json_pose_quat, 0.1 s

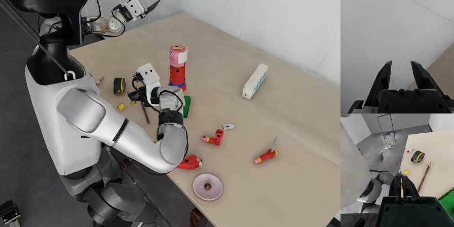R 178 38 114, -36 84 -41, 93 32 -17, 3. L 405 261 312, 93 -2 36, 31 -47 -83, 42. Camera -66 -547 624, 40 61 -69, 83 -56 0
{"right": {"position": [0.178, 0.038, 0.114], "rotation": [0.479, -0.524, -0.657, -0.254], "gripper": 0.003}, "left": {"position": [0.405, 0.261, 0.312], "rotation": [0.420, -0.479, 0.299, -0.711], "gripper": 0.042}}

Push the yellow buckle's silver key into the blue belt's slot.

{"right": {"position": [0.183, 0.039, 0.127], "rotation": [0.516, -0.528, -0.611, -0.285], "gripper": 0.000}, "left": {"position": [0.392, 0.284, 0.324], "rotation": [0.464, -0.458, 0.252, -0.716]}}
